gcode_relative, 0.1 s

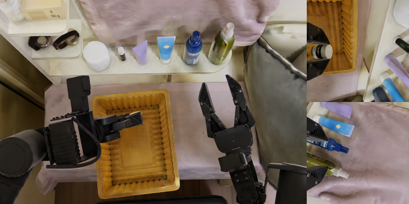R 397 -143 225, 97 23 2, 21 -91 35, 49. L 347 61 100, 36 -50 -79, -3 -85 53, 31. Camera 165 -4 950, 25 1 -97, -2 -100 -2

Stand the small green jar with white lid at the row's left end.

T1 G91 G1 X0.0 Y0.0 Z0.0 A0.0 B0.0 C0.0 S49.8
T2 G91 G1 X12.0 Y19.0 Z7.8 A1.0 B-6.5 C2.4 S16.7
